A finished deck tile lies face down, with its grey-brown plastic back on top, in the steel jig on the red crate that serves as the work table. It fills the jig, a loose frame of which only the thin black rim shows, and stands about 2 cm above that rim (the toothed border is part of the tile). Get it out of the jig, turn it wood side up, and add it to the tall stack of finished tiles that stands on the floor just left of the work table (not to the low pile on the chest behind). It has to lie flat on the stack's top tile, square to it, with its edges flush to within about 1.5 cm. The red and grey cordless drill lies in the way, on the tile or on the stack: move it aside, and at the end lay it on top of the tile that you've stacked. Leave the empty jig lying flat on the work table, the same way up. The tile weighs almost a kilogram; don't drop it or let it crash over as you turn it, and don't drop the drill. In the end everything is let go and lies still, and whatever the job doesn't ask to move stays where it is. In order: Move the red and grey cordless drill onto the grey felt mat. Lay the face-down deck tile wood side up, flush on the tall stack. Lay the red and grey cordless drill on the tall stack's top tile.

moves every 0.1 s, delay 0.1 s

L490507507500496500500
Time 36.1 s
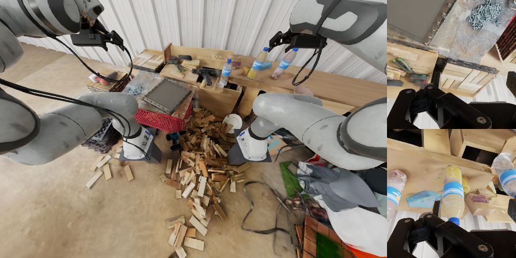C561 R613580414501588547400498505087e593536265 L393579420501588547400500502087e402535271

L481514513500493500500
L464526525501488502500
L456531531502484502500
L450535534501482502500
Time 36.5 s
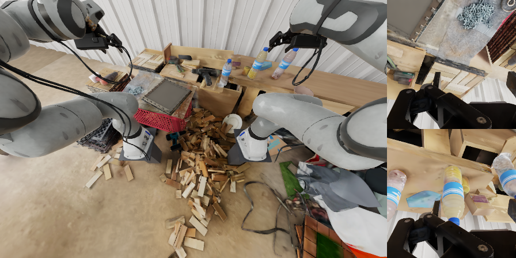C561 R613580414501588547400498505087e593536265 L383586427494588548401500489087e405528278

L451535535501482501500
L450533536501481502500
L450534535501481502500
L450534535501482502500
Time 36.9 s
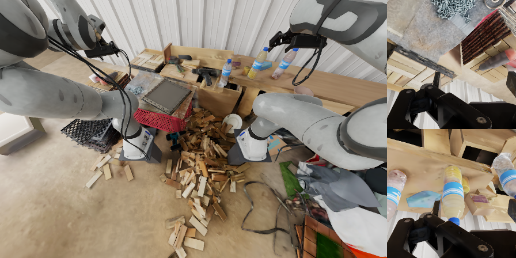C561 R613580414501588547400498505087e593536265 L363601441481587546407499463087e408514304

L450533535501482502500
L450533535501482502500
L451533535501482502500
L450533535501482502500
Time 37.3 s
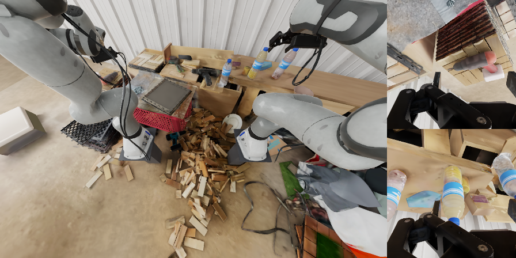C561 R613580414501588547400498505087e593536265 L343615455468586540420498439087e403509335

L450534536501481503500
L450534536501481503500
L450534536501482502500
L450533535501482502500
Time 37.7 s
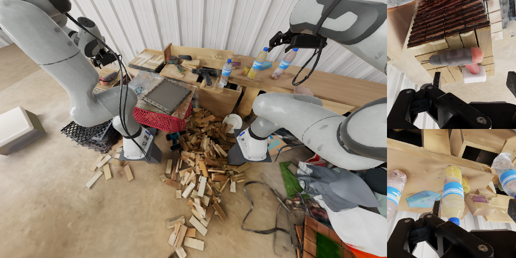C561 R613580414501588547400498505087e593536265 L323630469456585531440498420087e387517359

L449534535501482502500
L450534536501482502500
L450534536501482502500
L451532534501482502500
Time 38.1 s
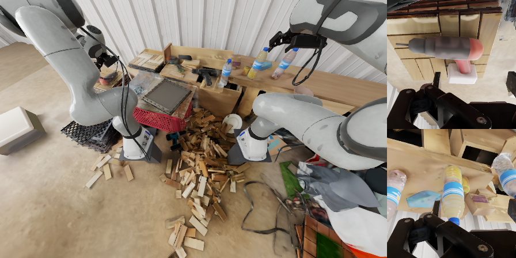C561 R613580414501588547400498505087e593536265 L303644483448583519463499407087e375532379

L454531534501483502500
L464524527500487501500
L472518519500491501500
L487506509500495500500
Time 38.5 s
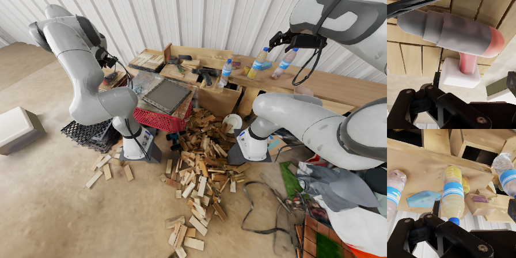C561 R613580414501588547400498505087e593536265 L287657495444582509484500401087e369552393

L496500503
L501498499
hold
hold
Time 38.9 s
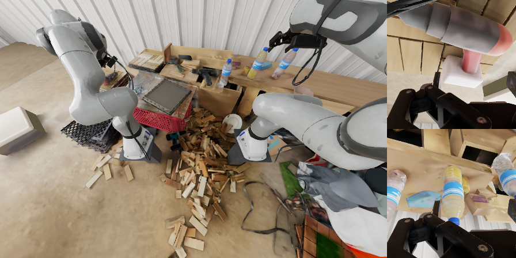C561 R613580414501588547400498505087e593536265 L285657497444582507487500401087e368556395

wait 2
L493507498500501500500
L486514496
L475526494501502500500
L470532494501503500500
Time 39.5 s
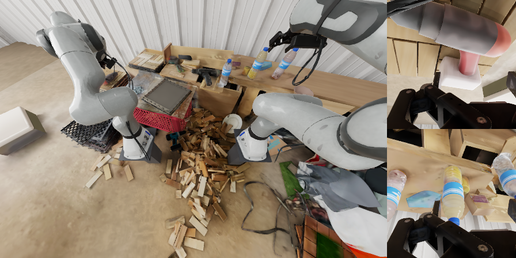C561 R613580414501588547400498505087e593536265 L282661495444582507486499401087e366558395

L470533497
L473531500
L479527504
L482525505
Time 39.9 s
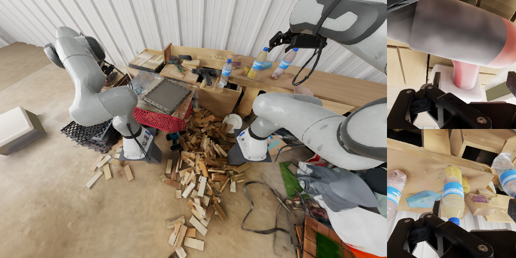C561 R613580414501588547400498505087e593536265 L270674493444583509484500401087e360570396

L485519505
L487515504
L494508502
L498503502
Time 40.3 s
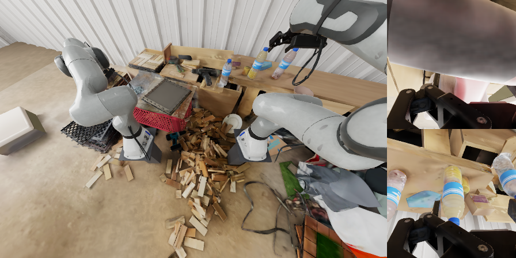C561 R613580414501588547400498505087e593536265 L265682494444582509484500401087e358581397

hold
hold
hold
hold
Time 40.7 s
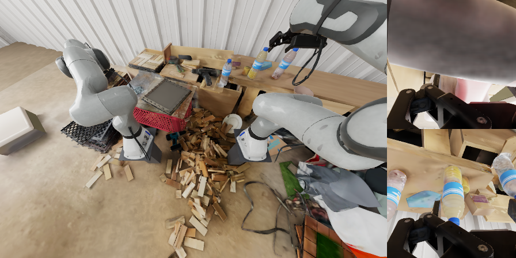C561 R613580414501588547400498505087e593536265 L265682494444582509484500401087e358581397

L506492499
L511484498
L521468496
L527460495
L531458494
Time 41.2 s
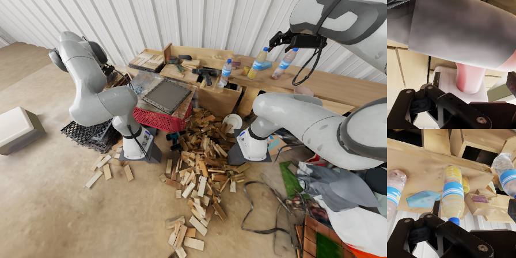C561 R613580414501588547400498505087e593536265 L270673494444583509484500401087e360572396

L530460493
L521471493
L514480495
L505493497
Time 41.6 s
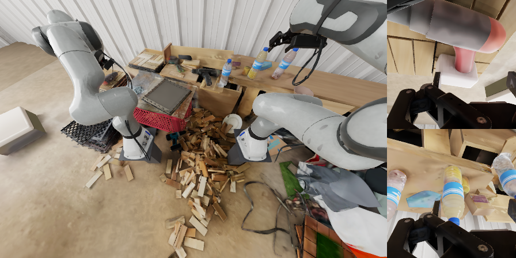C561 R613580414501588547400498505087e593536265 L281658492444583509484500401087e367555393

L501499499
hold
hold
hold
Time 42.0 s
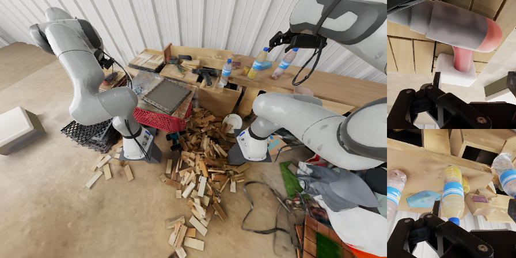C561 R613580414501588547400498505087e593536265 L282657492444583509484500401087e367554393

L492511501
L484522503
L475536506500501501500
L470540508
L472537507
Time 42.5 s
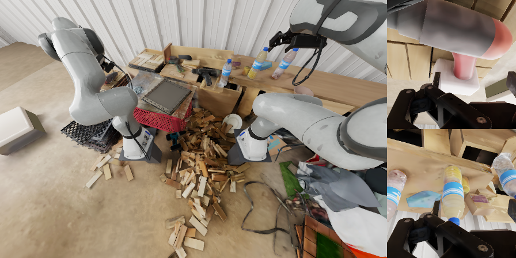C561 R613580414501588547400498505087e593536265 L275668493444582509484499401087e364563395

L475533506
L481524505
L485518504
L493508503
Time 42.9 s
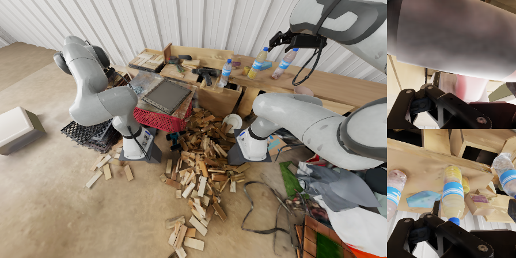C561 R613580414501588547400498505087e593536265 L266680494443582509483500401087e359579397

L498502502
hold
hold
hold
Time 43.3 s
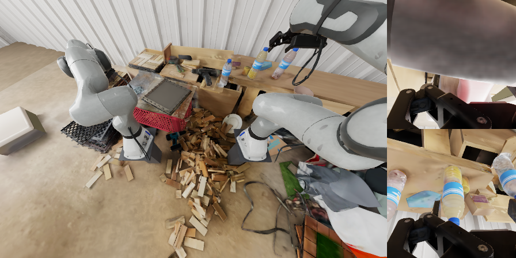C561 R613580414501588547400498505087e593536265 L265682495443582509483500401087e359582397

hold
L506492499
L511484498
L522468496
L528460494
L531458493
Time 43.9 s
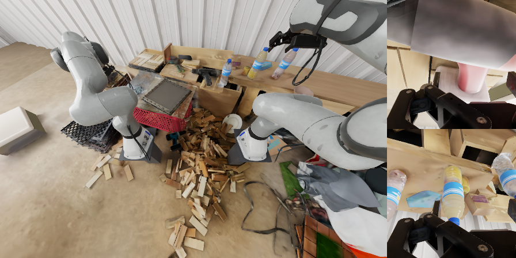C561 R613580414501588547400498505087e593536265 L270673495444582509483500401087e361572397

L529460493
L521472494
L514481495
L505493497
